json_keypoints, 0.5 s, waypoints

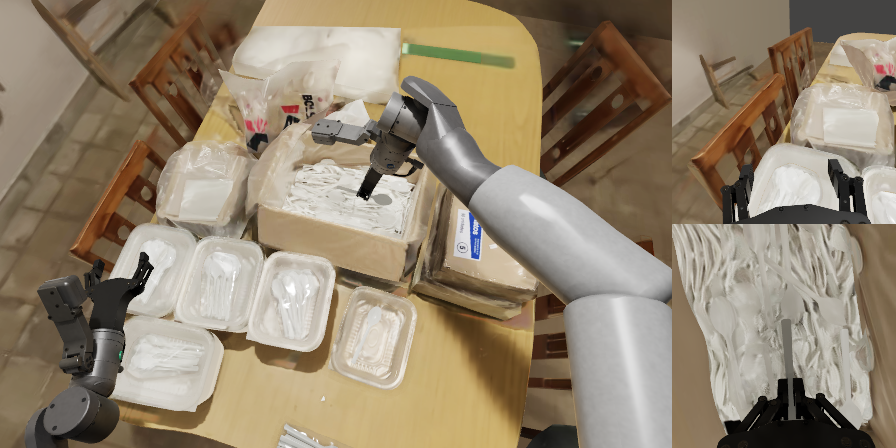R 590 -267 124, 14 16 -98, 74 -68 0, 5. L 574 209 176, 95 -16 -25, -16 -99 2, 72. Camera 251 -87 803, 39 -14 -91, -33 -94 0
{"right": {"points": [574.1, -285.9, 241.3, 581.1, -258.7, 124.0, 599.7, -275.8, 123.8]}, "left": {"points": [459.9, 228.6, 206.5, 567.0, 163.7, 177.4, 581.9, 254.9, 175.4]}}

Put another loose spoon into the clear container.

{"right": {"points": [575.4, -285.0, 278.8, 585.1, -259.9, 161.5, 600.0, -273.3, 161.5]}}
